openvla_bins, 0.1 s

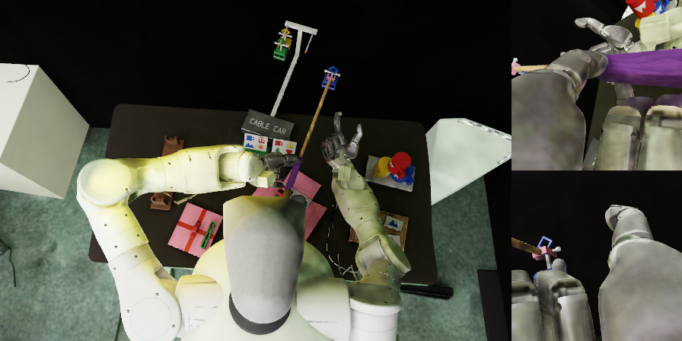R 292 -152 1205, 14 -70 -70, 73 56 -40, 62, tips -39 -60 204, -36 -132 203, -15 -76 100, 4 -80 92, 22 -87 79. L 120 -25 1114, 99 -11 12, -7 38 92, 16, tips -31 92 191, -31 117 192, -12 79 98, 5 80 91, 25 86 80. Camera 1310, -1 -34 -94

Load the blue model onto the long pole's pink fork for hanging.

128 128 128 128 128 128 176 128 128 128 128 128 128 128 128 128 128 128 128 128 128 128 128 126 133 128 127 126 0 128 128 128 128 128 128 128 128 128 128 128 128 128 128 128
